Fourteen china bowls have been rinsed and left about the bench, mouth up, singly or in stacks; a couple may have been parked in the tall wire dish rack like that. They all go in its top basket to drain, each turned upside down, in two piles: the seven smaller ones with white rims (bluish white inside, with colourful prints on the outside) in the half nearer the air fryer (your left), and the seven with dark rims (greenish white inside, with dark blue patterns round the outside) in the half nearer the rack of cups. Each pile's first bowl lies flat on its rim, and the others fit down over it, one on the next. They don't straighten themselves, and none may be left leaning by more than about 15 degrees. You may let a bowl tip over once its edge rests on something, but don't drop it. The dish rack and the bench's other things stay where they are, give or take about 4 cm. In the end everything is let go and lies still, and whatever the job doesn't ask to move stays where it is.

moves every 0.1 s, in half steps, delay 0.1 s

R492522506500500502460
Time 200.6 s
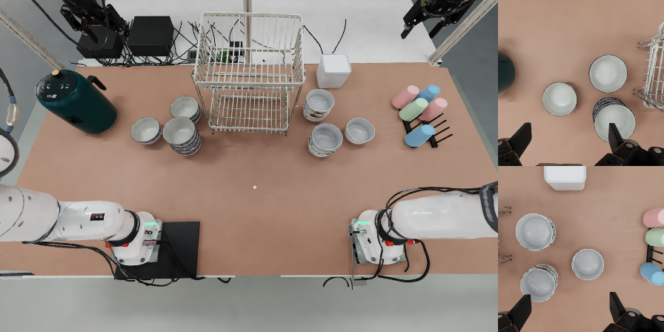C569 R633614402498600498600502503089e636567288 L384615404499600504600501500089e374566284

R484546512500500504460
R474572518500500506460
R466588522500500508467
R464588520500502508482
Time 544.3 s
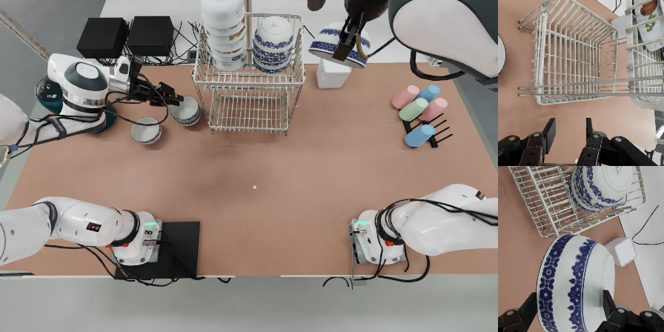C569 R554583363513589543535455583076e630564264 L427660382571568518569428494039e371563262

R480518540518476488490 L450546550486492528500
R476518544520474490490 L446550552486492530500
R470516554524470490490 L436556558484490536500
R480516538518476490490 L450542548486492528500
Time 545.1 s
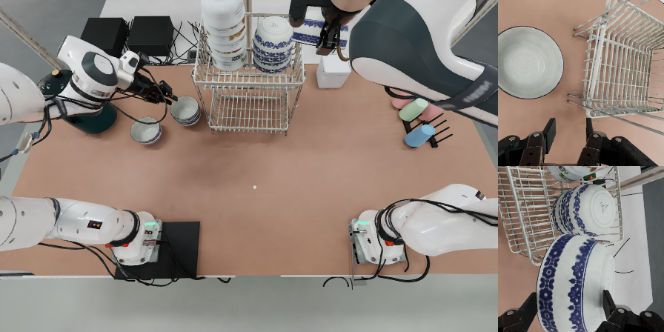C569 R545585376508580560517440578076e630564264 L414673393552584514585447504039e374564276

R460520574526470492490 L430562568482488538500
R456522578526470492490 L430564570484488538500
R468518558518478492490 L450544556488490528500
R462520562518478494490 L452546554490492526500
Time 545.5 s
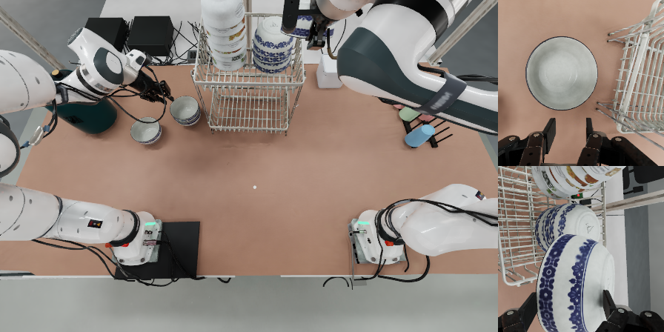C569 R539587386499570571505429570076e630564265 L405682401535593509592464512039e375567288

R454518570520476494490 L450548550490492526500
R442518584524474496490 L442554552488490528500
R440530592526474496490 L446562550490490526500
R440538590526476496490 L454566546492490524500
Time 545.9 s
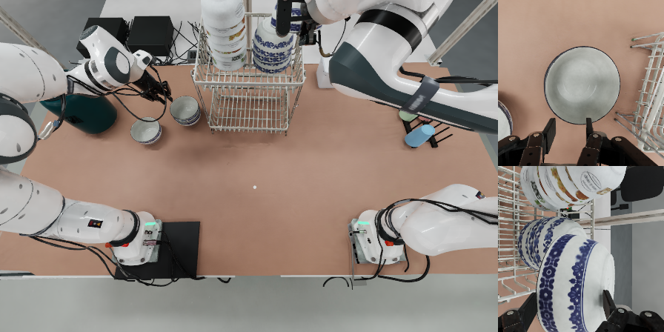C569 R533587394493563577499423563076e629564267 L400689406527596506595473514039e376569295

R446540582524480498490 L462562538492492520500
R458544566522486500490 L472552530496492516500
R468542550520490502490 L478538524498494512500
R476540538518492504490 L482528518498494510500
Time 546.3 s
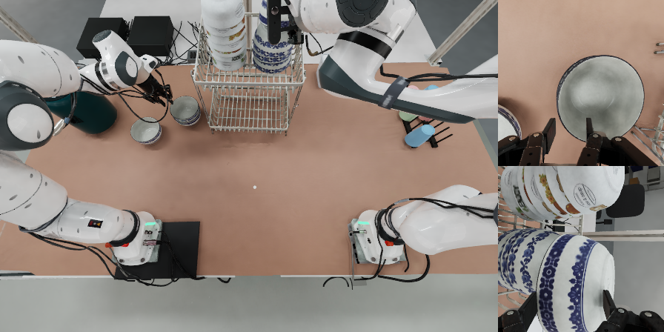C569 R526593406486552584492415551076e626565273 L396699409520598503596480517039e377573303

R480536530514494504490 L486520514500496508500
R486528522510496504490 L486512512500496508500
R490524518508498504490 L486506512500496508500
R492522516508498504490 L488502512500496508500
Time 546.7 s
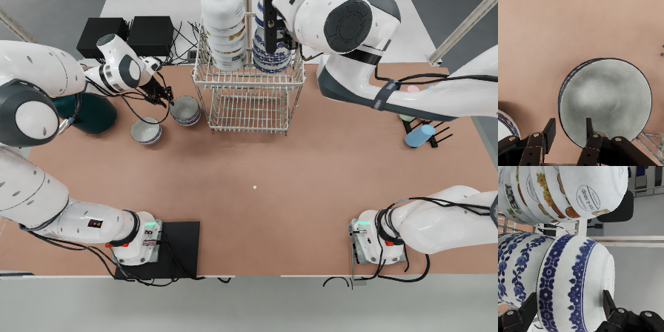C569 R524596408483547587492412546076e625565275 L396701410519598503596480518039e377574305

R492524514508498504490 L488500512500496508500
R494528514508498502490 L488500512500496508500
R494530514508500502490 L488500510500496508500
R494528514506500502490 L490500510500496506500
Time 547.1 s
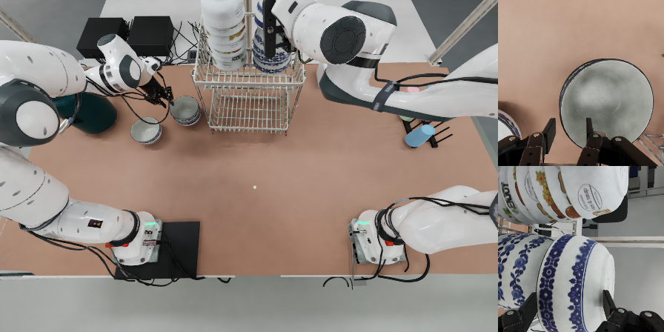C569 R524599410483542589492409542076e625565275 L395701410518598503597482518039e377574306

R492522512 L494502508
R492516510 L496502504
R492510508
R492508508
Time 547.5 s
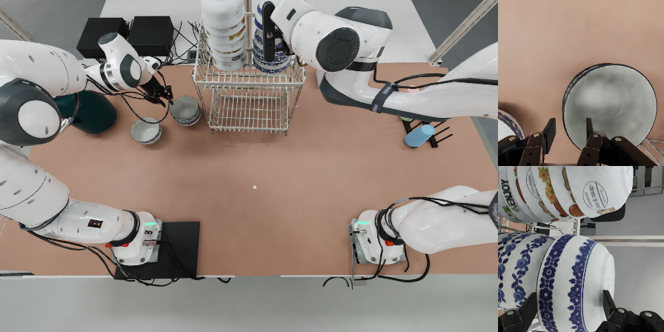C569 R524600410483541590493409541076e624565276 L395702411516599503597484519039e377575306

R492508508
R494508508
R494508506
R496504504
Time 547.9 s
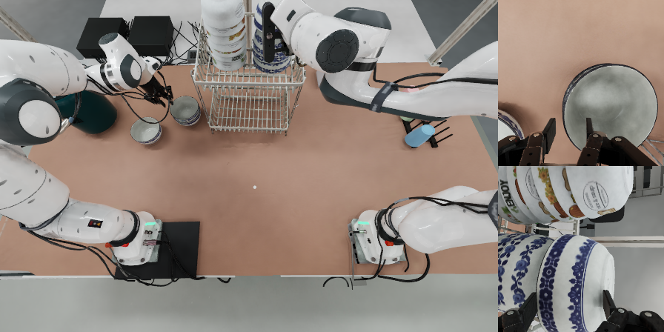C569 R523601411483541590493409540076e624565276 L395702411516599503597484519039e377575306

hold
R498496500
R498494500
R500494500
R500494500
R500496502
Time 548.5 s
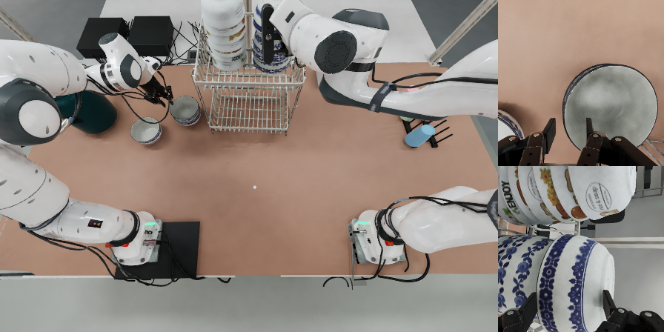C569 R523602411482541589493409540076e624566277 L395702411516599503597484519039e377575306

hold
hold
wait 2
R502508500502500500490 L498510498
R502514500506500502490 L494522498
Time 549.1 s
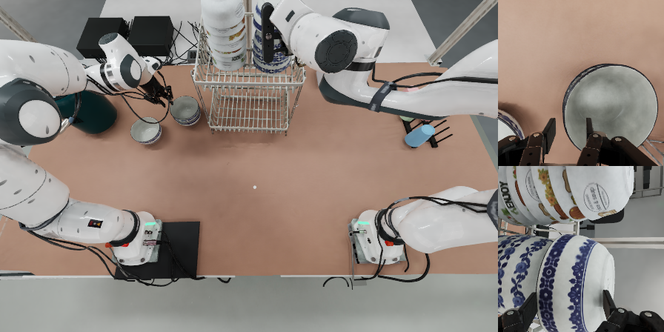C569 R523601411482540590493408540076e624566277 L394702411516599503597484519039e377575307

R502524498508500502490 L494538498
R502534496506500502490 L492554498
R502532492 L494548498
R502534490502498500490 L498548498
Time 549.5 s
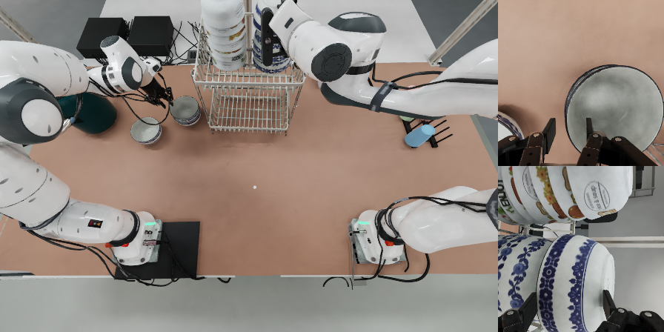C569 R523603412482536592494407536076e623566278 L394705411515599503597484520039e377576308

R502534490504498500490 L500544500
R504530490 L502534500
R504532490 L504528498
R504530490 L506524498
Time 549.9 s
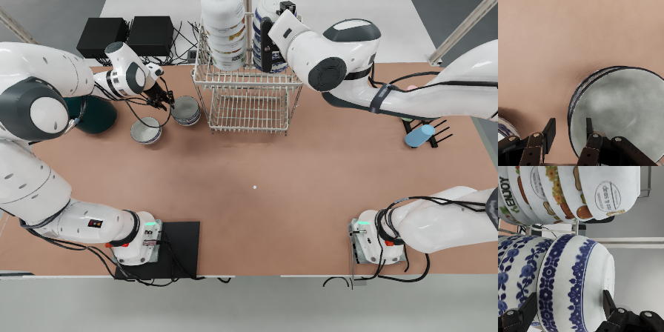C569 R522606412482534592494406533076e623566278 L393710411514599503597485521039e378578310

R504528490 L506520498
R504528490 L508516498
R506530490 L508514498500504496500
R506526490 L508512498500504496500
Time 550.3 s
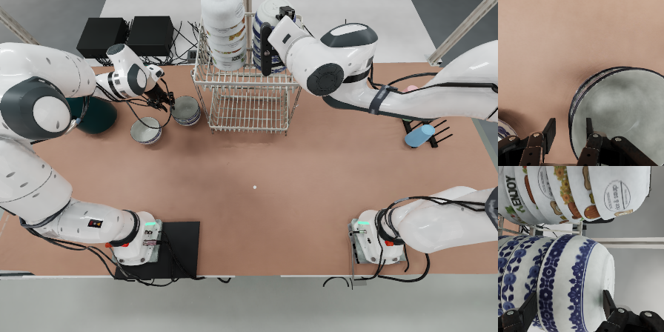C569 R522609411482534592494406533076e623566278 L393712412514599503597485521039e378578311

R506524490 L508510498500504496500
R506522490 L508510498500504496500
R504518490 L506510500
R504514492 L506508500
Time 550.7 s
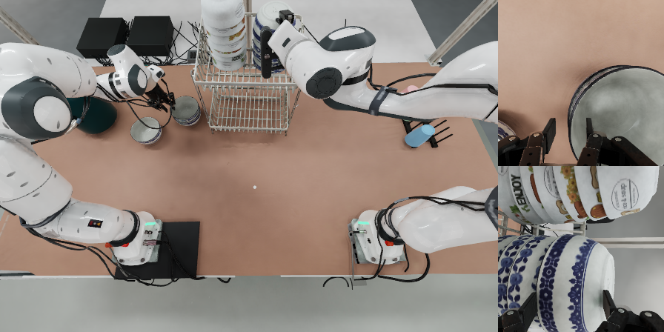C569 R522611411482534592494406533076e623566279 L393712411514599503597485520039e378578312

R504512492 L502504500
R504510492
R504510492
R504510492 L502496500
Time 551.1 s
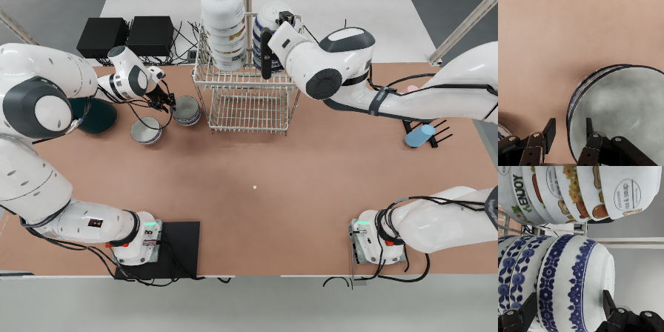C569 R522612411482534592494406533076e623566279 L393713411516599503597484519039e378579312

R506506494 L502496500
R506502494
R504496496
R504494496
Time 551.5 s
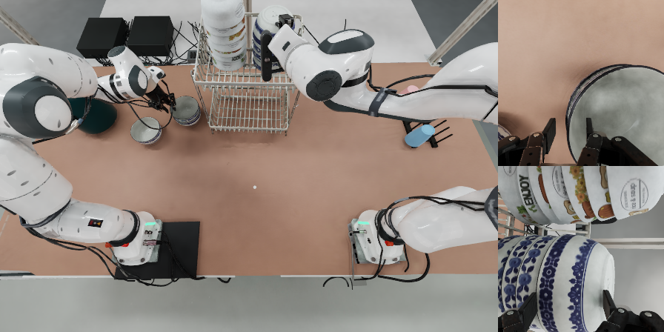C569 R523614411482535592494406534076e623566279 L394713411516599503597484519039e378579312

R504494496
R504494496
R504494496
R504496496
R504498498
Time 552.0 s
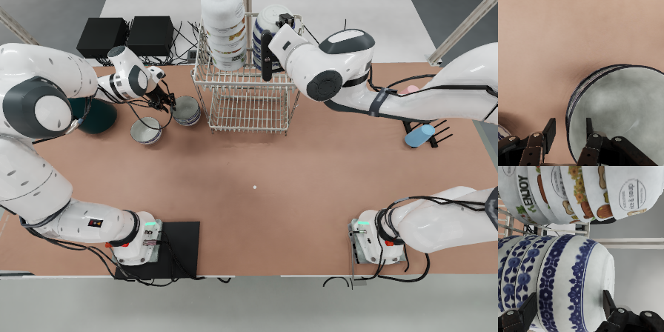C569 R523613410481534592494406534076e623566278 L394713411516599503597484519039e378579312

hold
hold
hold
hold
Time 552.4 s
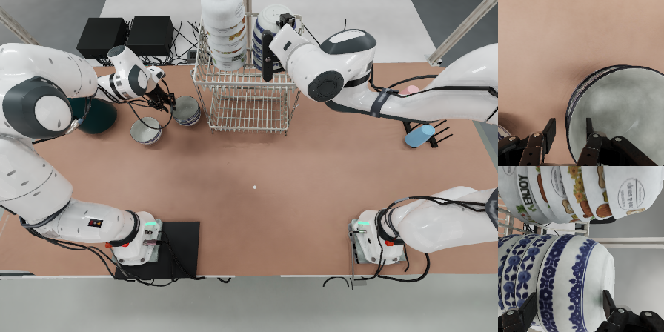C569 R523613410482534592494406534076e623566278 L394713412516599503597484519039e378579312

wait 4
R498500500500500502514 L500500498500500500460
R498500500500500502513 L500500498500500500460
R498500500500500500513 L500500498500500500462
R498500500500500500510 L500500498500500500479
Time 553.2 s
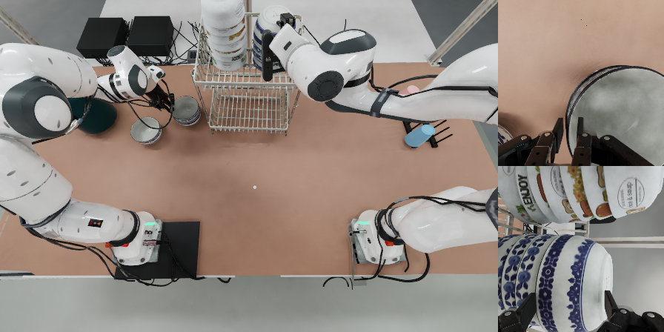C569 R523612410482534592494406534084e623566278 L394713412516599503597484519014e378579312

R498504502 L500500498500500500492
R498510502 L500500498500500500491
R498512502 L500500498500500500491
R498512502
R498512502
R498512502
R498510502
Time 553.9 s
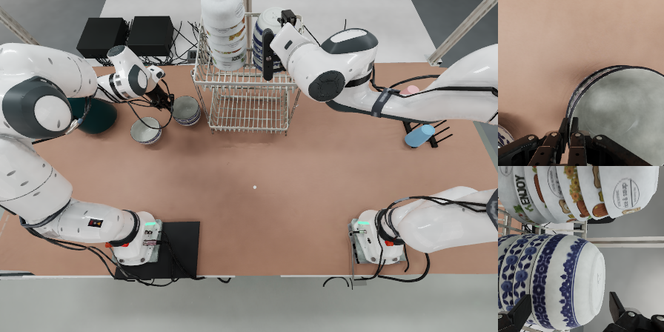C569 R523612410482534592495406533088e624566277 L394713412516599503597484519008e378579312

R498508498 L500490498
R498504494 L500478498
R502496482 L500454496
R504488472 L500430494
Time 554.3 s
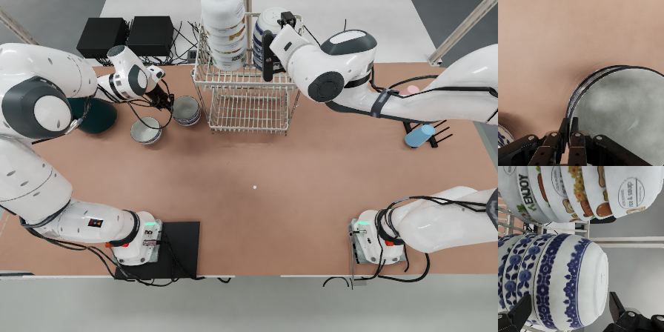C569 R523613410482534592494406534088e623566277 L394712411516599503597484519008e377578311

R506466460 L504404478502500494491
R512446448 L504388462504502492491
R520422436496504504500 L510386428506502484491
R526408428494506504500 L512388400508506478491
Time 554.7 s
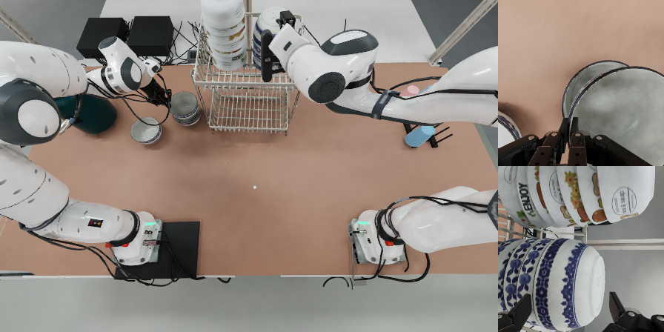C569 R522608406480534592496406534088e625565274 L395700408520598504596480519008e376573302

R526416428490510506500 L512404390510506476491
R526432432488512510500 L510418390510506478491
R522452438486512510500 L512428398510506480491
R520472452486508508500 L510446426508506484491
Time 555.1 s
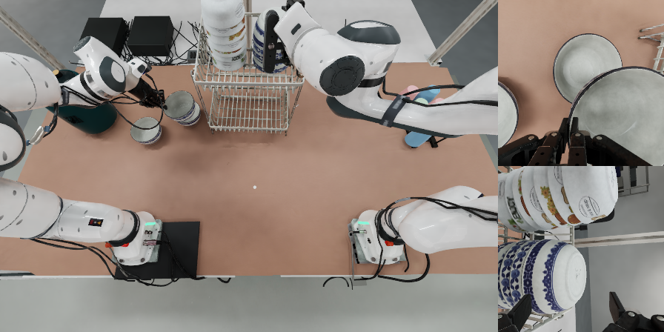C569 R524597399482536592503407537088e628564268 L398689395531595507594469516008e374566287

R518480454484510510500 L510446432510506484491
R518482452480512512500 L510444432510506484491
R518478446478514516500 L512438426510506482492
R514476452482512512500 L508444438508504484491
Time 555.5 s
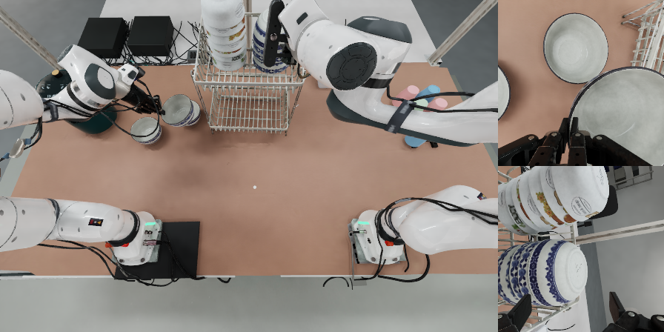C569 R525594394484542590512411543088e630564264 L400683384539592509591460512008e373564273

R512470450482512514500 L506438436510504484491
R510470450480512516500 L508434434510504482491
R510470448478512518500 L510430426512504480491
R508472456482510514500 L508438440510504482491
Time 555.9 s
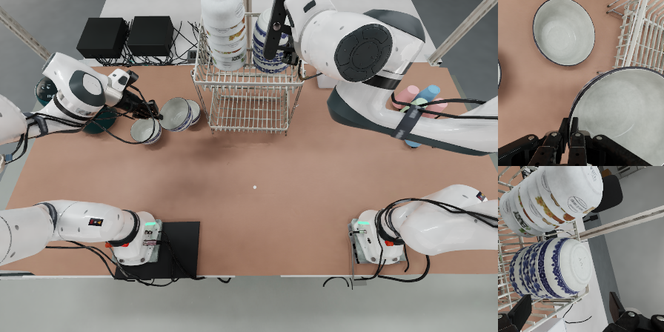C569 R526591388487548586525417550088e632564261 L402676372547588511587452509008e371564258

R508472454480510516500 L512436438512504482491
R506472450478512518500 L516432436512504480491
R506470444476514522500 L522426430512504478491
R504474452480510516500 L518436446512504482491
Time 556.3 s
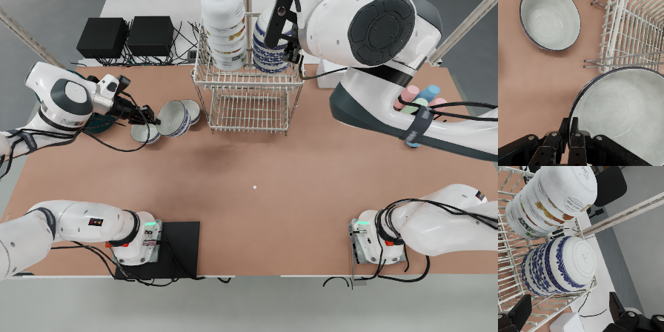C569 R527588383488555583535424555088e633564259 L404670362555583513583444506008e369566244

R504472448480512520500 L530432452514504480491
R506472444476514524500 L544428456514504476491
R506472442474516524500 L550426460514504476491
R506468438474516524500 L566424472514504474492
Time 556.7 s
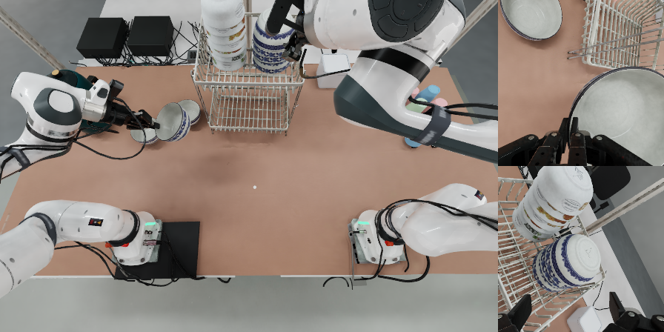C569 R528585379487559579545432558088e634564258 L408665355561578515578438502008e367569233

R504468436474516526500 L576424482514504474491
R502468436474516528500 L586424490514506474491
R502478448480510520500 L564438498510504480491
R502478448478510520500 L566440504510504482491
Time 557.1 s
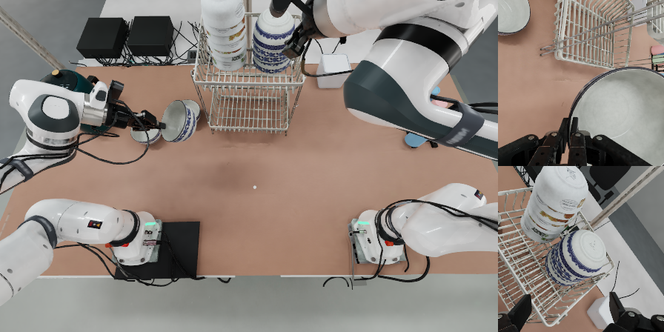C569 R529580372486566574558445560088e635564257 L420657351571568516569428497008e364573226

R502480446476510520500 L570440512512502480491e486504498
R502476440474512524500 L582434514514502478492e486500504
R500476448478510520500 L568442516512502484492
R500474446478510520500 L570442514512502484491
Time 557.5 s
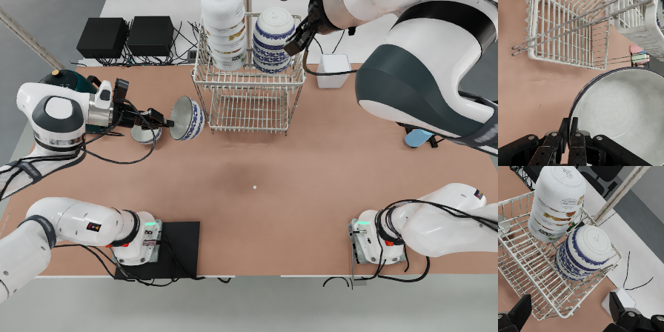C569 R530577367485571569567456560088e635564256 L430652350578560517562422493008e362573226

R500476442478510522500 L576436518512502482491
R500474438474512524500 L586430520514502478491
R500478444478508520500 L574438520512502484491
R502474442478508520500 L576438522510502484491
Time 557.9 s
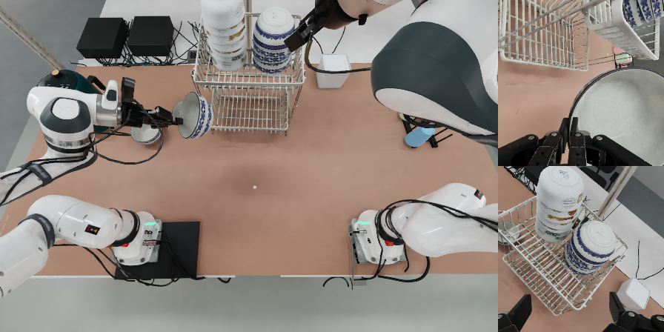C569 R530575363483574565574467558088e636564256 L439647349583553518555418489008e360573227

R502474440476510522500 L580436524510502482492
R502472436474512524500 L592432528512504480492
R502476444478508520500 L578444528510504484491
R502474444478508522500 L582446530508504484491
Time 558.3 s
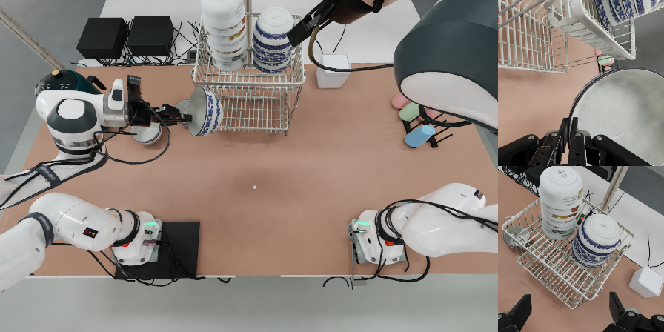C569 R530571357480578559581479555088e637564255 L450640349588544519547413484008e357573228

R502476444476508524500 L588444532508502482491
R504474438474510526500 L598438534510502480492
R504476446478508520500 L584448532508502486491
R504474444478508520500 L586448530508504486491
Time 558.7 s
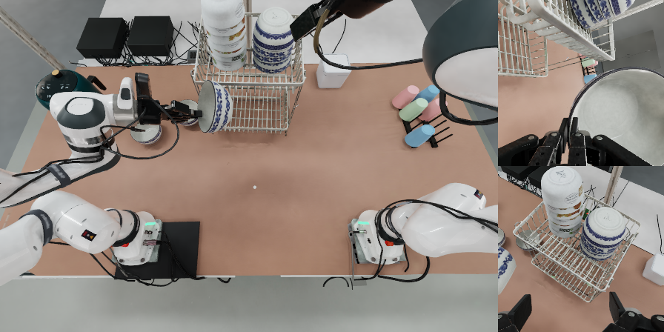C569 R531568352475580554586492551088e637565254 L460635349592535519539410480008e357571233

R502474440476508522500 L590444532508504482491
R502472436474510526500 L600438532510504480491
R504474444478506522500 L588448530508504484491
R504476444478506522500 L592448528508504484491
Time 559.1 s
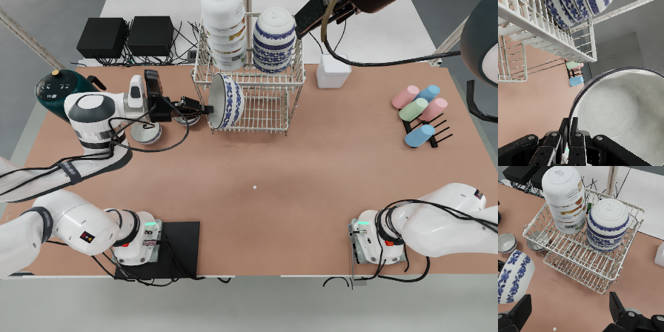C569 R531565347471582549589505545088e639565253 L470629349595526518530408476008e359569238

R504476442478506522500 L596446530508504482491
R504476440476508524500 L604440528508504480491
R504480446480506520500 L590448526506504482491
R504486454482504516500 L594446526506506482491
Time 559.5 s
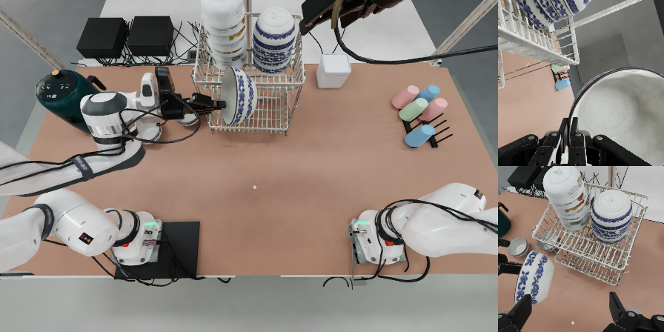C569 R532562343466583545591517538088e640565251 L481624350597518517522407472008e362566244

R502494458482502516500 L598444526508506480491
R500500460482502516500 L606438524510506476491
R502502466484500514500 L594446522508506480491
R502508470488498510500 L596448522508506480491
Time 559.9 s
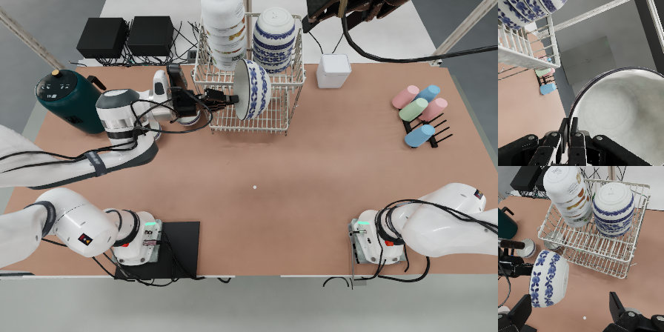C569 R532561340462583542591525533088e641565250 L493618350598507516512406468008e366564251

R504514474490498508500 L600446524508506480491
R502520476492496508500 L608438524508506478491
R502516476492496508500 L594448522506506482491
R500510476494496508500 L594450522506506480492
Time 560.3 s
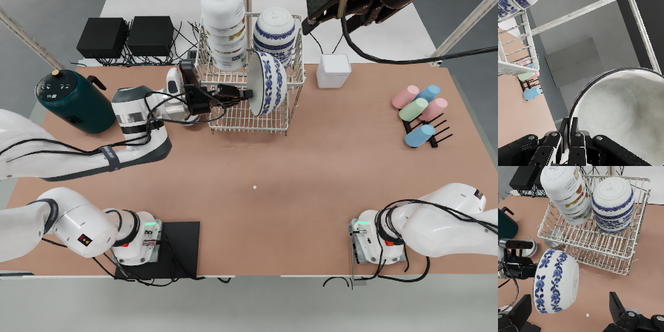C569 R532563340462583540591526531088e641565250 L504612350599499514504407464008e371563257

R502504476494496508500 L590452522506506480491
R500500474494494508500 L586452520506504480491
R500500474494494508500 L582456520506504484491
R500500474496494508500 L568462520504504486492
